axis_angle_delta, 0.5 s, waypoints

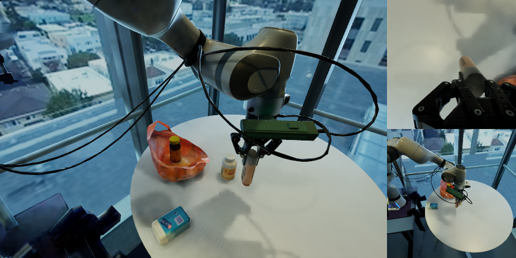R 598 -233 163, -3 1 -100, -63 78 3, 33. Camera 173 -380 546, 63 55 -55, 66 -75 0

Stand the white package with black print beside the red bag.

position: 1.2 -0.5 -5.5; rotation: -0.13 -0.87 0.48 1.8; gripper: 0.0
